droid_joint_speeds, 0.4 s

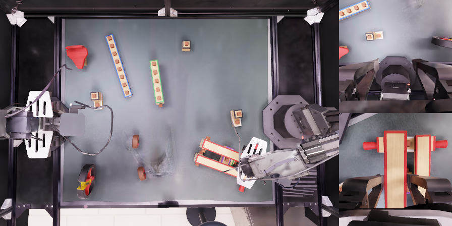R joints 25 -10 38 10 72 -137, -131 -265 103, -11 -21 -97, -93 37 2, 31. L joints -3 -33 23 1 97 -5, -1 285 267, -1 -3 -100, -100 1 1, 54. Camera 0 -1 846, 4 -1 -100, -1 -100 1

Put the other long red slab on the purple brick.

[0.00, 0.03, 0.06, 0.00, -0.10, -0.03, 1.00, 0.02, 0.00, -0.01, -0.02, 0.00, 0.02, 0.00]
